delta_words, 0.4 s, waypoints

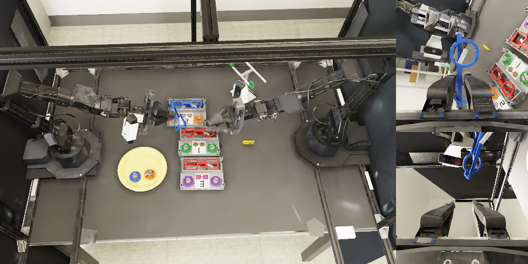R 41 914 583, -95 -3 -31, -2 100 -4, 29. L -79 934 627, 96 28 4, -24 89 -38, 7. Camera 1175, 0 86 52, 100 0 0

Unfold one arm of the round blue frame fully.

R left 6 up 7 near 3 tipaway 1 tipleft 1 open 1 L right 29 up 23 near 23 tipaway 11 cw 7 tipright 8 close 7
